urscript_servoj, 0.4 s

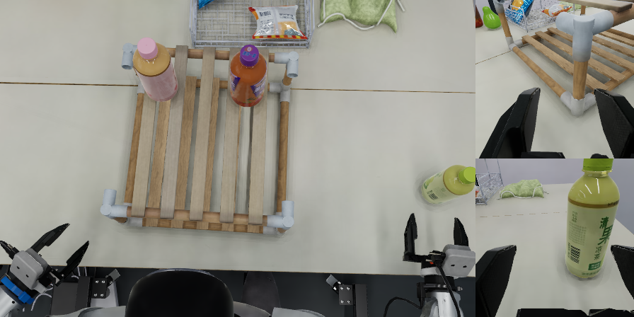R joints 27 -59 -2 25 82 -36 38, 189 -424 100, 99 -9 -12, -10 -99 -3, 79. L joints 37 101 -48 0 -69 -90 -19, 151 242 126, 77 -60 -22, -63 -77 -8, 46. Camera 75 -54 947, 26 0 -96, 1 -100 0
servoj([0.4731, -1.0222, -0.0278, 0.4446, 1.4270, -0.6232, 0.6622]) # right
rq_move(8) # right
servoj([0.6516, 1.7587, -0.8335, -0.0012, -1.2078, -1.5788, -0.3298]) # left
rq_move(111) # left

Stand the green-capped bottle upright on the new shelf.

servoj([0.4787, -1.0517, -0.0438, 0.5040, 1.4606, -0.5653, 0.6193]) # right
rq_move(3) # right
